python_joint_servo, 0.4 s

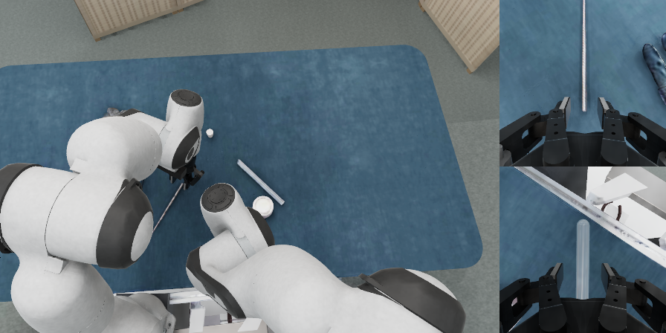R joints 5 -15 52 -166 25 141 131, 170 -21 73, -18 -14 -97, -60 80 0, 46. L joints -21 12 5 -142 5 135 144, 374 156 44, -30 17 -94, 49 87 0, 34. Camera 15 -27 1162, 34 -1 -94, -1 -100 1
right.servo_j([0.080, -0.259, 0.915, -2.889, 0.440, 2.457, 2.294])
right.gripper.move(0.046)
left.servo_j([-0.367, 0.214, 0.082, -2.485, 0.091, 2.357, 2.506])
left.gripper.move(0.034)

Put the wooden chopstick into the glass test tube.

left.servo_j([-0.367, 0.244, 0.083, -2.491, 0.089, 2.394, 2.502])
